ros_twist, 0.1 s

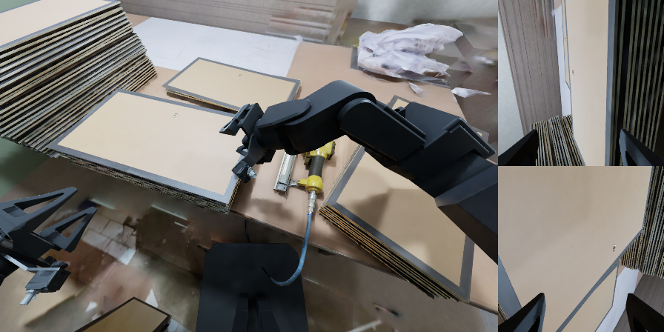R 452 61 200, 33 74 -59, 24 54 81, 60. L 304 343 189, 87 -39 -30, -28 12 -95, 62. Base. Camera 217 23 481, 51 0 -86, 1 -100 0

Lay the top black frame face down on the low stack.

right_twist: {linear: {x: 0.000, y: 0.000, z: 0.000}, angular: {x: 0.00, y: 0.00, z: 0.00}}
right_gripper: {position: 0.060}
left_twist: {linear: {x: 0.000, y: 0.000, z: 0.000}, angular: {x: 0.00, y: 0.00, z: 0.00}}
left_gripper: {position: 0.062}
cmd_vel: {linear: {x: 0.049, y: 0.000}, angular: {z: 0.09}}
